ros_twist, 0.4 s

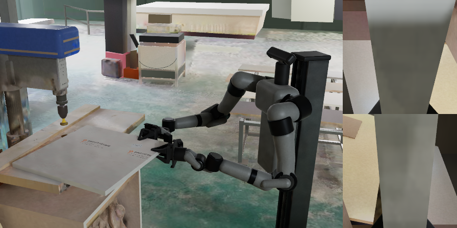R 619 -117 10, 70 71 0, 0 0 100, 18. L 584 2 10, 89 -46 -1, -1 1 -100, 18. Base. Camera 886 1460 718, -23 -91 -34, -97 25 0

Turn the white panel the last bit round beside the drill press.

right_twist: {linear: {x: 0.053, y: -0.131, z: 0.000}, angular: {x: 0.00, y: 0.00, z: 0.29}}
right_gripper: {position: 0.000}
left_twist: {linear: {x: 0.020, y: -0.143, z: 0.000}, angular: {x: -0.01, y: 0.00, z: 0.26}}
left_gripper: {position: 0.000}
cmd_vel: {linear: {x: 0.000, y: 0.000}, angular: {z: 0.002}}
